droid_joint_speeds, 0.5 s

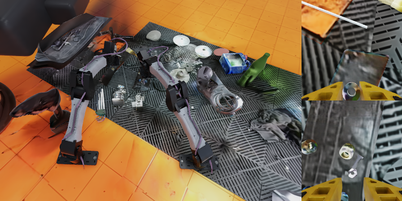R joints 31 155 149 -59 13 25, 540 -27 44, 47 2 -88, 6 -100 1, 23. L joints -10 149 131 -29 -8 -8, 652 219 51, 68 2 -73, 2 -100 0, 17. Camera -173 -49 848, 54 0 -84, 3 -100 2

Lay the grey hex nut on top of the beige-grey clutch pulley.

[0.00, 0.07, 0.01, 0.06, 0.00, 0.00, 0.76, -0.01, 0.04, -0.04, 0.07, 0.00, -0.01, 0.89]
